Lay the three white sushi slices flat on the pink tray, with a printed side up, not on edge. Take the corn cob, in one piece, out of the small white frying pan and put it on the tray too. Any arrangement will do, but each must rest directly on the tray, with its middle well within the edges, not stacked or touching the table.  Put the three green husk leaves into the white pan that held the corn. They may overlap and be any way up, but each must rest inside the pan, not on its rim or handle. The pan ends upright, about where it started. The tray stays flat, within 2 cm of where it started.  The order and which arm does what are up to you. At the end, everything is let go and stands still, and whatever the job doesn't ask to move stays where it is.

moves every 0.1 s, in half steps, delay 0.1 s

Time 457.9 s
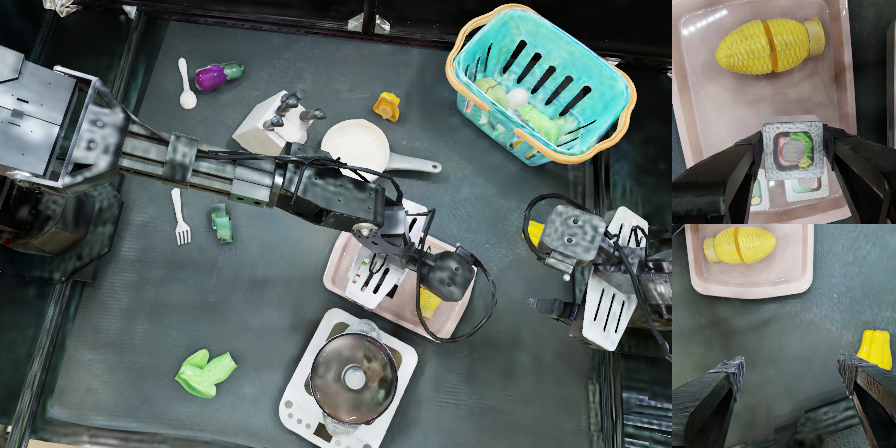C575 R565639270468594514544501590061 L523665275528594483453498412036

L516540510502490496490
L511528506
L504512505
L500504506
L495500507
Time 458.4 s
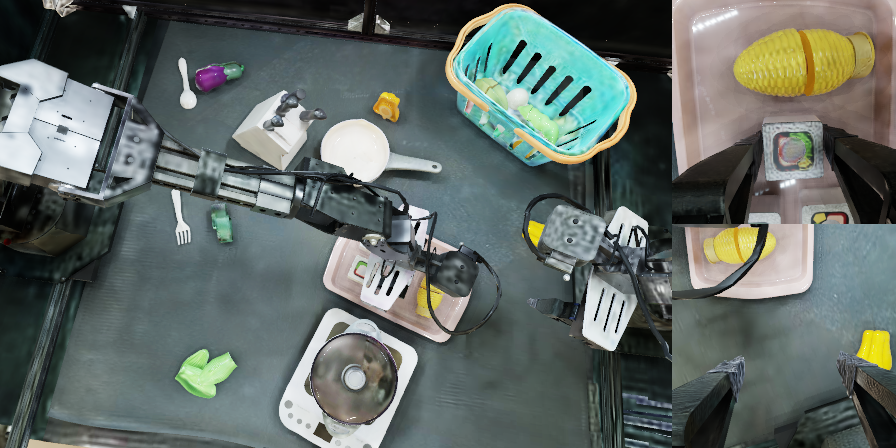C575 R565639270468594514544501590061 L526672276531594485457500410036

L495498507
L494498505
L495498504
L495500507
L495498504
L497496505
L495498504
L495498504501500502520
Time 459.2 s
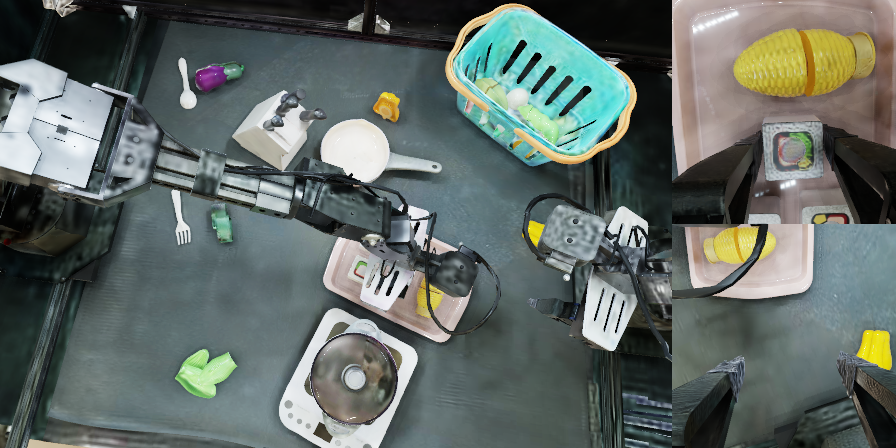C575 R565639270468594514544501590061 L525672276531594485457500410039

L497498505501500502520
L497496503500500500513
L501492502
L501494502
L501494502
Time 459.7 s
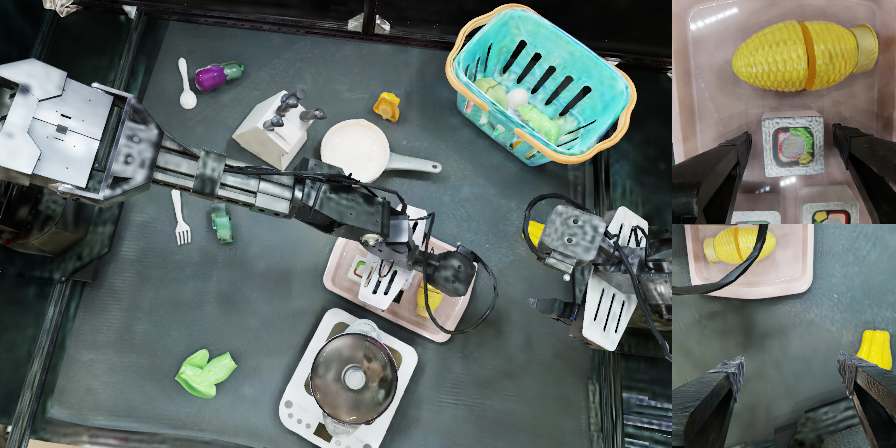C575 R565639270468594514544501590061 L525673276530594485457500410055

L503494500
L503474500
L503456500
L497422497500490503500
L496392493500482503500
L468380472500470506500
L440384452498464507500
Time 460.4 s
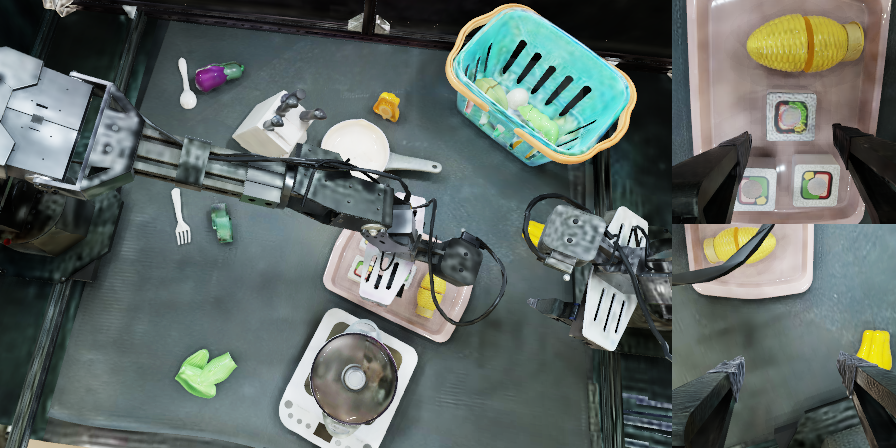C575 R565639270468594514544501590061 L521659278526596489470497405055

L409410428499466508500
L384442421501468510500
L372466423500470513500
L371476427500470513500
L371482427500472513500
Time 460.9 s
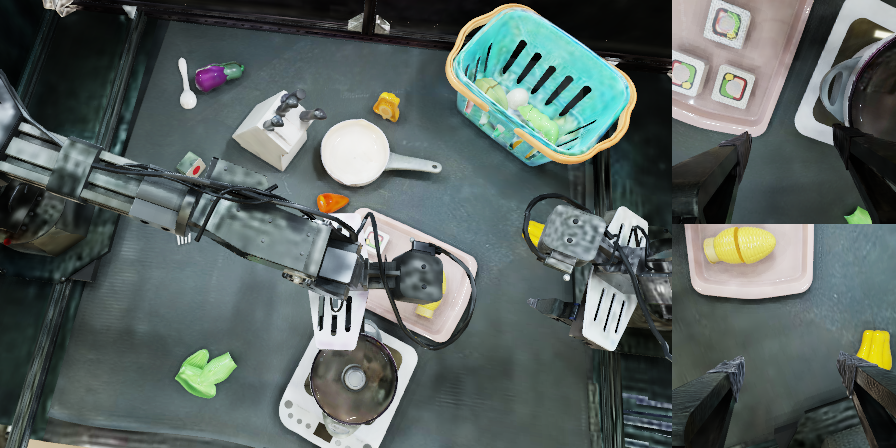C575 R565639270468594514544501590061 L497644262521598494500494400055

L370482430502472511500
L369486428503472513500
L369488428502470514500
L373516433502466517500
L376540436502462517500
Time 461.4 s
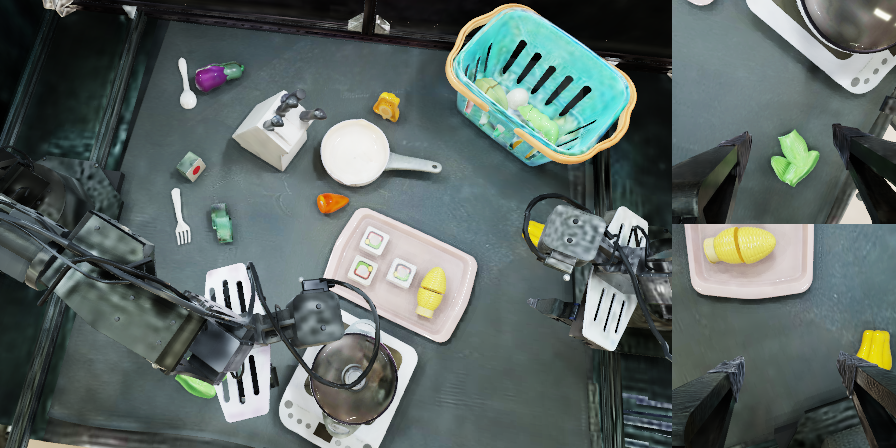C575 R565639270468594514544501590061 L469640247512599497528494404055

L404582451502460517500
L429614464502460517500
L462624480503468516500
L481622493505476515500
L487594498505484512500
